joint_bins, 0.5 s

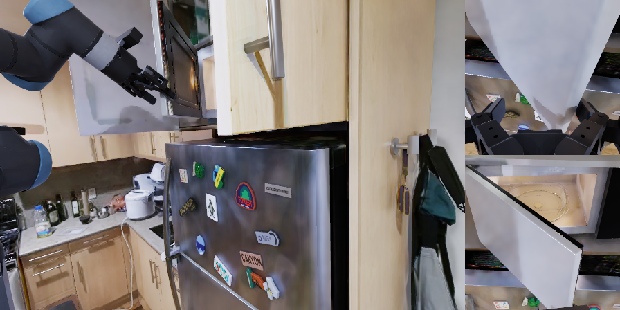R joints -230 -128 145 -147 -47 -39, 428 -41 77, 82 8 -56, 10 -100 1, 85. Camera 102 -634 -3, 69 71 -13, 71 -70 -6

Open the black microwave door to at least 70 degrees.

143 113 131 127 110 151 255
